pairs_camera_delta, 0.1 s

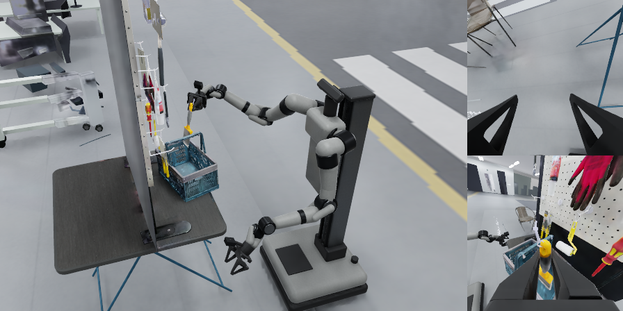R -213 -234 2049, -29 61 -74, -95 -28 15, 19. L -15 486 1800, -67 74 8, -28 -34 90, 90. Base. Camera 1311, 0 -83 -56

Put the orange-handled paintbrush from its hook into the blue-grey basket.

R: position x=-4 y=+47 z=+21 rotation rx=-0.2 ry=-0.4 rz=-0.6 grip=-19 | L: rotation rx=-0.1 ry=+0.0 rz=+0.0 grip=-1 | base forward=+0 left=+0 turn_left=+0.0
